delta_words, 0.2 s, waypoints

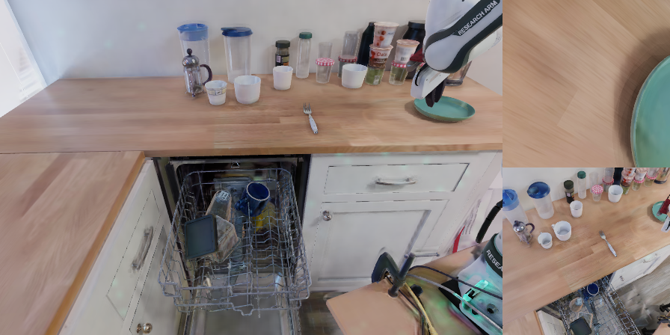R 567 383 837, 32 92 22, 76 -39 52, 24. Camera 470, -1 60 80, 100 2 0

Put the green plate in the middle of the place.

R right 15 up 1 near 2 tipaway 1 ccw 2 tipright 1 close 1
